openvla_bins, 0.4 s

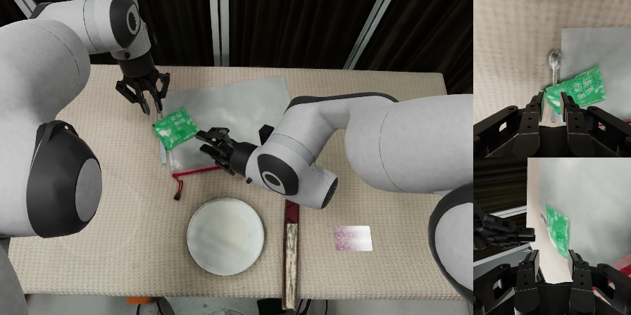R -76 -35 860, -78 -32 54, 19 70 69, 37. L -213 -129 899, 12 70 70, 99 -16 -1, 22. Camera 860, 2 -35 -94

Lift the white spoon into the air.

128 128 128 128 128 128 110 131 126 134 126 124 130 66
